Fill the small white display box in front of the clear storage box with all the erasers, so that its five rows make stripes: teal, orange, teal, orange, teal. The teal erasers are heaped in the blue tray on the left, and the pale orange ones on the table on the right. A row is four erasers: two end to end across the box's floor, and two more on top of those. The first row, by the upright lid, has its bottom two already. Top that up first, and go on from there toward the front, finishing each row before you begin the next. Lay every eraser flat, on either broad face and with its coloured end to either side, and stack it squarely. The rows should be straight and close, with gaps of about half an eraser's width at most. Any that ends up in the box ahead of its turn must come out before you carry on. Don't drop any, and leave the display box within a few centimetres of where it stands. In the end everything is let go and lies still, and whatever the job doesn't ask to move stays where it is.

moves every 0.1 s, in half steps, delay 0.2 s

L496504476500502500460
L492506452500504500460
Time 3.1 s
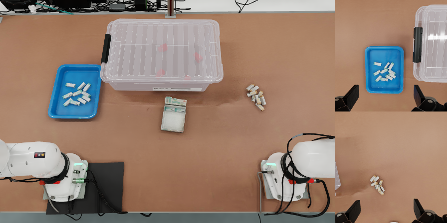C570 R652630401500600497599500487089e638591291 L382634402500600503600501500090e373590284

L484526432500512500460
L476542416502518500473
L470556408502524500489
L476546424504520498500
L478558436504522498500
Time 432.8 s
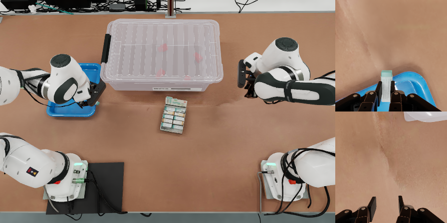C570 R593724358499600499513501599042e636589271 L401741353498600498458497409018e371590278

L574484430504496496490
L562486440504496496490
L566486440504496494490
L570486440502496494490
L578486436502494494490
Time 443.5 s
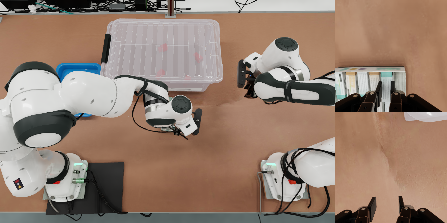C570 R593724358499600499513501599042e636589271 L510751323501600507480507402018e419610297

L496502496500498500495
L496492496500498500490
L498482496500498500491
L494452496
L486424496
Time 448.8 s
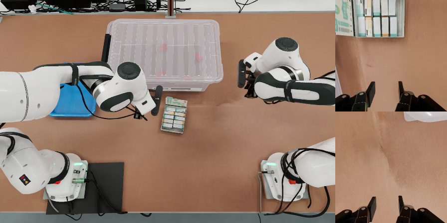C570 R593724358499600499513501599042e636589271 L467721333499600500484500401042e382590277

done
